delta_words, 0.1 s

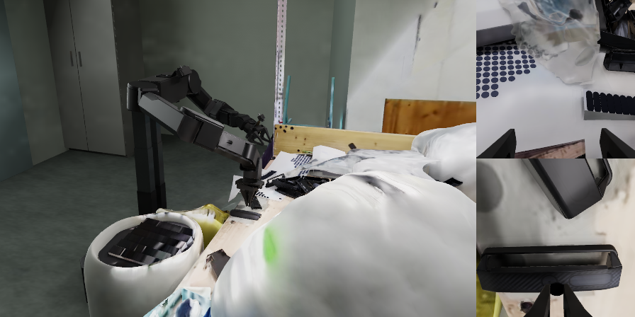R 41 744 1523, -6 98 -17, 93 -1 -37, 9. L 139 661 2055, 66 50 -55, -64 0 -77, 59. Camera 795, 0 34 94, 100 0 0

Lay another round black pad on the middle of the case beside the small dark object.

R left 5 down 3 near 5 tipaway 1 close 5 L right 0 open 1
